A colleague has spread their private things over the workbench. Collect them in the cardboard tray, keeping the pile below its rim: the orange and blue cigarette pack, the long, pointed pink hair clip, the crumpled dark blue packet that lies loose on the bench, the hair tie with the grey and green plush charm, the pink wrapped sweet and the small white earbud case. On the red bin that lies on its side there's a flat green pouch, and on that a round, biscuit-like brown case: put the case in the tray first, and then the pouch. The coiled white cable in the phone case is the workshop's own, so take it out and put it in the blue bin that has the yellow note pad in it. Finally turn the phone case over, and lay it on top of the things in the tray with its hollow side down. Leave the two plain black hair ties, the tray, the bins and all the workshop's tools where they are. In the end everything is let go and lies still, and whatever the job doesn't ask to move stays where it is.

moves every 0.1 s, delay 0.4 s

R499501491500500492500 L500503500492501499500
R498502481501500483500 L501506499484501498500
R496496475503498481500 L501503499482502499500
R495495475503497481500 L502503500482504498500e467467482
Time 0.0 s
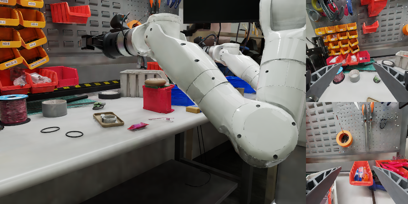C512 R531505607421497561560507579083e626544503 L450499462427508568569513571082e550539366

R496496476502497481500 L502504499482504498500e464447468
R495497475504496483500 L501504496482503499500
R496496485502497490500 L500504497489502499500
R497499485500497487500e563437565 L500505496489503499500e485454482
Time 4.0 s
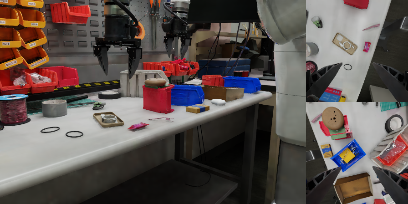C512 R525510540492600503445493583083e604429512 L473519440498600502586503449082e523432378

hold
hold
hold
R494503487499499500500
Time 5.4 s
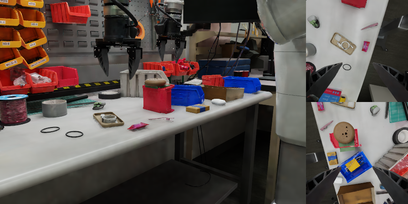C512 R517513524493600499439496579083e597430507 L473520439500600500585500448082e524431380

R487505473498497501500
R493503485
R494502488
R493501487499499501500e495499490
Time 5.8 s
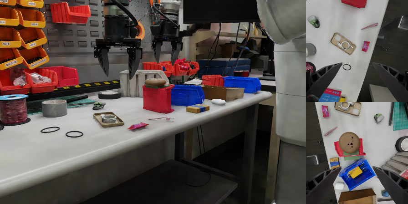C512 R512515514491600498436496577083e594431505 L473520439500600500585500448082e524431380

R493502485e494499489
R495501493
R496500494500499500500
R496501493
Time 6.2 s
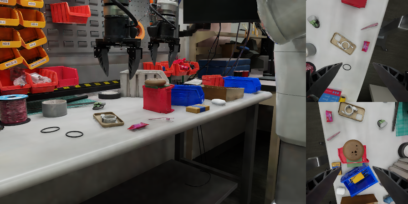C512 R509517507491599496434497575083e592432503 L473520439500600500585500448082e524431380

R496501493
R496501492
R496501492
R497500494
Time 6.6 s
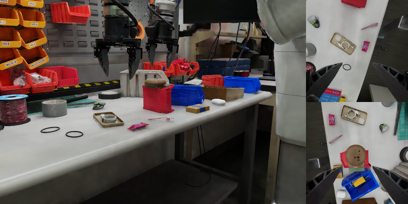C512 R507517504491599496433497574083e590432500 L473520439500600500585500448082e524431380

R498499497
R499499498
hold
hold
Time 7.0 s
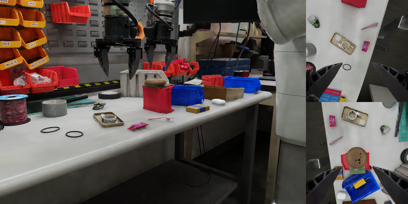C512 R506518502491599496433497574083e589433499 L473520439500600500585500448082e524431380

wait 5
R492511493501494499500
R484521486501489497500
R486521486501491496500
R490521494501497499500
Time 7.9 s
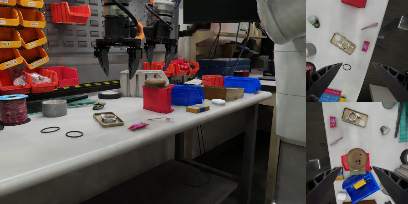C512 R505518501490599496433497574083e588433498 L473520439500600500585500448082e524431380

R492525498
R498523498
R501516498e497509508
R500507499500500500479e499506507
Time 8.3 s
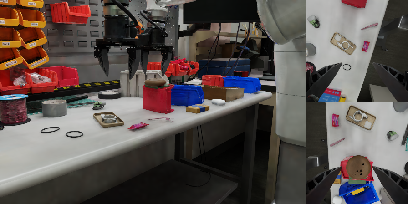C512 R501524496494600496425498566083e581439495 L473520439500600500585500448082e524431380

R500502498499500500479
R500500500500500500485
R500500501500500500486
R500500501500500500486
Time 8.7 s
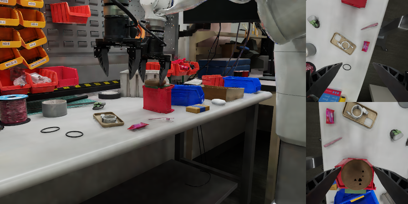C512 R499532496494600497425498566083e580443496 L473520439500600500585500448082e524431380

R500493501
R500486501
R498473502
R499464502
R498475503
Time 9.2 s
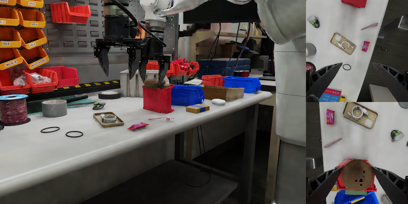C512 R499532495494600496425498566076e580443497 L473520439500600500585500448082e524431380

R497491503
hold
hold
hold
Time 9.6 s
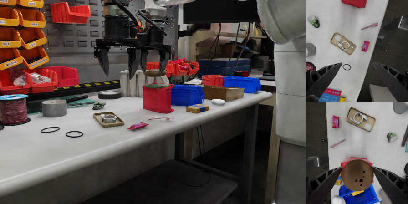C512 R500522495494600495425499566076e581441495 L473520439500600500585500448082e524431380

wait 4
R509502512500498500490
R519505524500496500490
R521505527500496500490
R522505525500496499490
R523506526500496499490
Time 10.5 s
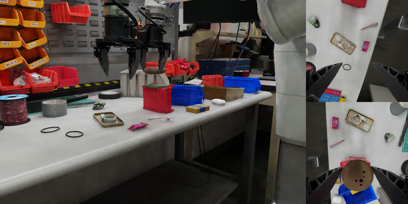C512 R500521496494600496425498566076e581440495 L473520439500600500585500448082e524431380

R521505526500496500490
R521506526500496500490
R522506527500496500490e521497523
R522506526500497500490e520499522
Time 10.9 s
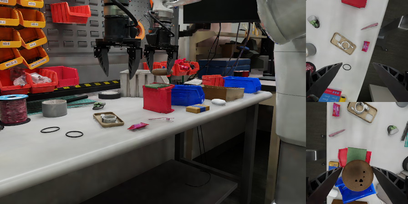C512 R508523507494600496421498561076e588436503 L473520439500600500585500448082e524431380

R520505522499496501490
R521505524500495500490
R521505526500496500490
R522506525500496500490
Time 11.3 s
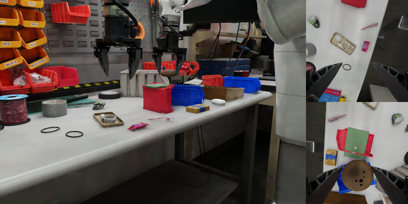C512 R517526518495600496417498556076e595434510 L473520439500600500585500448082e524431380

R522506527500496500490
R521506526500497500490
R521506526500497500490e519504516
R522506526500496500490e520505517
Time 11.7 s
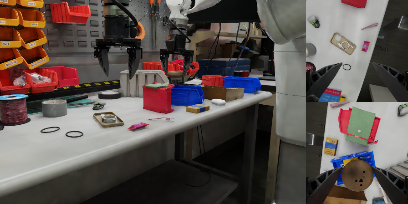C512 R525528528495600496413498550076e602434517 L473520439500600500585500448082e524431380

R520506522499496500490
R521506523500496500490
R522506527500496500490
R520505526500496500490
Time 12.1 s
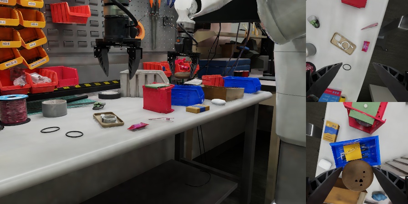C512 R534530540495600496411497545076e609434522 L473520439500600500585500448082e524431380

R521505526500497500490
R522506527500497501490
R521505526500497501490
R520505525500496500490
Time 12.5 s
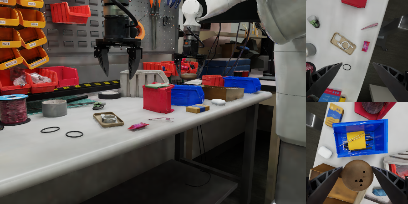C512 R542533550495600496408497539076e616436527 L473520439500600500585500448082e524431380

R520505527500496500490
R520506526500497500490
R521507526500497500490
R522507527500496500490e514512510
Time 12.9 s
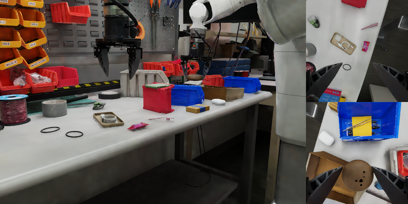C512 R551535560495600496406497533076e622438531 L473520439500600500585500448082e524431380

R521507526500497500490e512512510
R517512522499497501490
R517518523500496501490
R517520521500497500490
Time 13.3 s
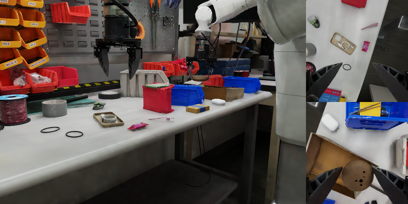C512 R559537571496600496404497527076e626441533 L473520439500600500585500448082e524431380

R511525513
R506532508
R505526503
R503517501
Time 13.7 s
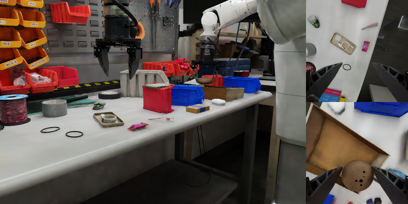C512 R567543581496600496402497521076e629446537 L473520439500600500585500448082e524431380

R499512501
R500509500500499500514
R500503500500499500508
R499500499500500501506
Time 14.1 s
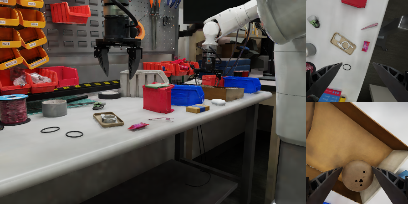C512 R569553584496600496402497521076e629450539 L473520439500600500585500448082e524431380

hold
hold
hold
R500492500
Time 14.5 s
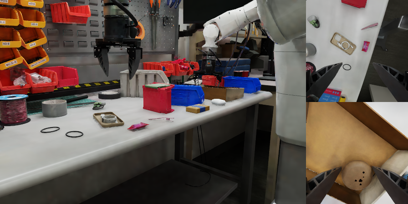C512 R569555584496600496402497520082e628451539 L473520439500600500585500448082e524431380

R501484500
R500474500
R499468499
R498462500
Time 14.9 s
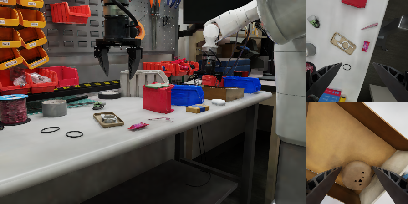C512 R569555584496600496402496520082e629451539 L473520439500600500585500448082e524431380

R497459501
R496474501
R496491500
R498500499
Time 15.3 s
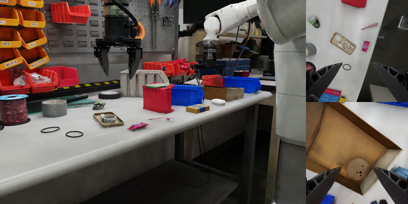C512 R570545584496600495402497520082e631448538 L473520439500600500585500448082e524431380

R499500499
R499499499
R498499499
R499499499
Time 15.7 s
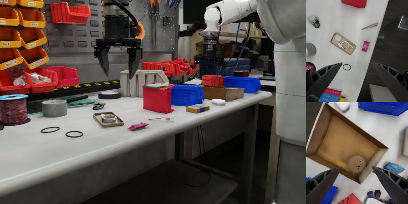C512 R570536585495600496402496520082e632445537 L473520439500600500585500448082e524431380

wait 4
R495498497e496499499
R482493492500503501500e490496496
R464486484500506503500e481491492
R448481474500508505500e473487487
R438477464500510505500e468484482
R433475454500512505500e463483477
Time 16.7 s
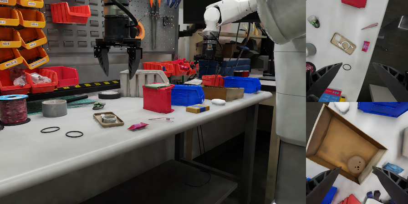C512 R568536583495600496402496521082e630444536 L473520439500600500585500448082e524431380

R430476444499513504500e460483472
R433480434498513503500e458485467
R439486427497513501500e459488463
R449491423497513499500e461491461
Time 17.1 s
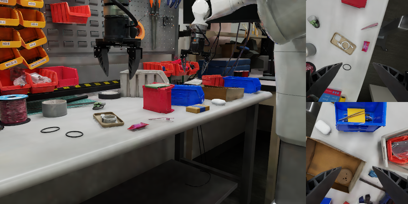C512 R546528571488599495407490535082e619439530 L473520439500600500585500448082e524431380

R458497422497512498500e465494460
R468501424497511496500e469496461
R478505433497510495500e474499464
R486506443498508496500e480500469
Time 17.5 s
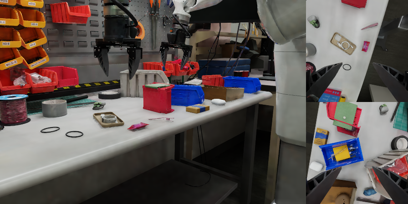C512 R520521542484598493416490554082e603434517 L473520439500600500585500448082e524431380

R493506459499506496500e487500477
R497504475500503497500e492501486
R498502491e497501495
hold
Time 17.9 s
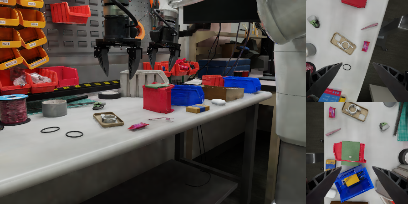C512 R508522512488599490426498567082e591432502 L473520439500600500585500448082e524431380

hold
hold
hold
R499513501500501500500
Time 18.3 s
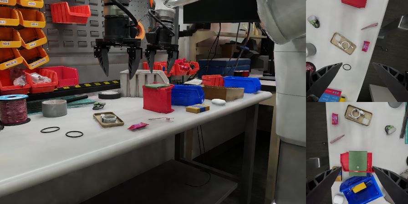C512 R507523503491599490429501570082e588433497 L473520439500600500585500448082e524431380

R498526501500502500500
R502529499
R502524498
R501516498
R501512498
R501506499499500500472
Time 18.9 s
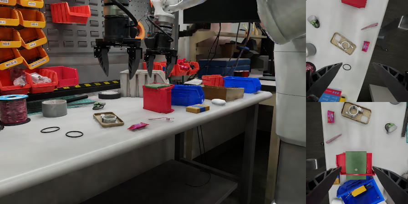C512 R506529503490599491430500571082e587434498 L473520439500600500585500448082e524431380

R501503499499500500472
R501501500500500500483
R501501499500500500487
R501501499500500500487
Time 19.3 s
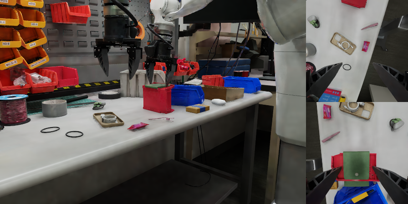C512 R506535503490599491430500572082e586436499 L473520439500600500585500448082e524431380

R501501499500500500487
R501494499
R501487499
R499473501
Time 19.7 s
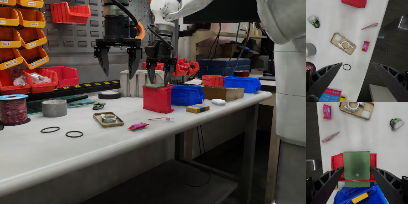C512 R506535503490599490430500572068e586436499 L473520439500600500585500448082e524431380

R498463502
R497474503
R497491503e502499503
Re501502504
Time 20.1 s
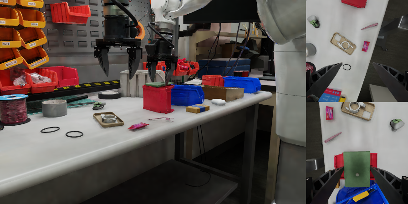C512 R507532502491599490430501571068e587435499 L473520439500600500585500448082e524431380

hold
R499498501
R499498501
R499498501
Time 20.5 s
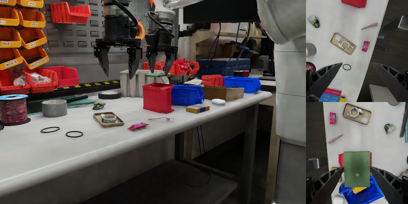C512 R506525503490599490430500572068e588433498 L473520439500600500585500448082e524431380

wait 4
R509502512
R518504524
R521505528
R522506528
R523506529
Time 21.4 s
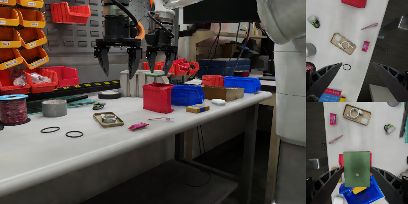C512 R506524503490599490430500572068e588433498 L473520439500600500585500448082e524431380

R522506528
R522506527501500500490
R522506528
R522505527
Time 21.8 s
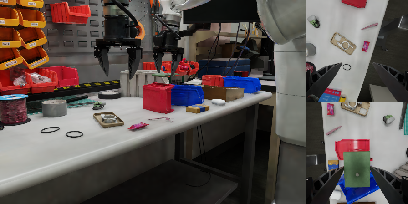C512 R513525513489599490430500571068e594431504 L473520439500600500585500448082e524431380

R522506528
R523506529
R522506528
R522506527
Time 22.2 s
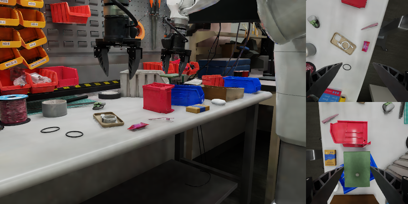C512 R521527524489599491430499571068e600429509 L473520439500600500585500448082e524431380

R523506528
R522506527501500499490
R522506527
R522506528
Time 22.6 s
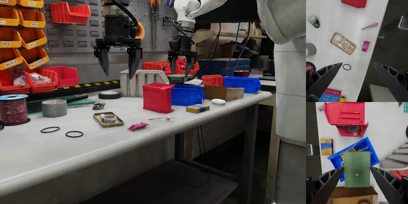C512 R531529537489599491430498571068e606429515 L473520439500600500585500448082e524431380

R522506528
R522506527
R523506528
R522506528
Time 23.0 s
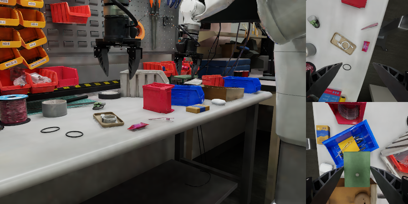C512 R539531548489599492429498571068e611430519 L473520439500600500585500448082e524431380

R522506528501500500490
R523506529
R521505528
R521506528
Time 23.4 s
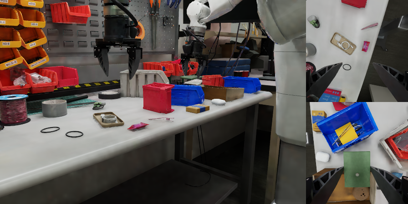C512 R547533559489599492429498571068e615432523 L473520439500600500585500448082e524431380

R523507528
R523507528
R522508528
R522510528
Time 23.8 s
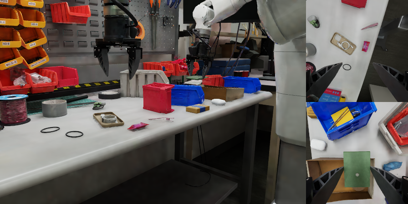C512 R555535571489599493429497570068e619434527 L473520439500600500585500448082e524431380

R521510526
R516520520
R512530514
R509526507
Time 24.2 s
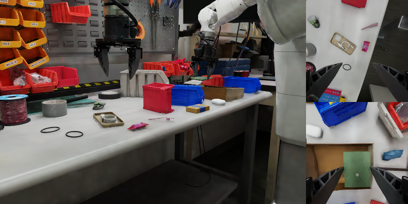C512 R563537580489599493429497570068e621438530 L473520439500600500585500448082e524431380

R506517502
R501514501
R502510499500500500514
R502505499500500500509
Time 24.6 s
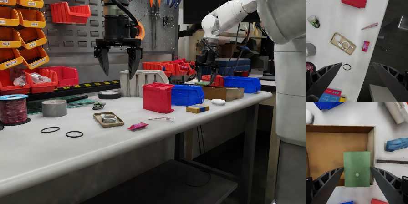C512 R569545589489599493429497571068e622444534 L473520439500600500585500448082e524431380

R502501499500500500506
R502501500
R502501500
R502501500
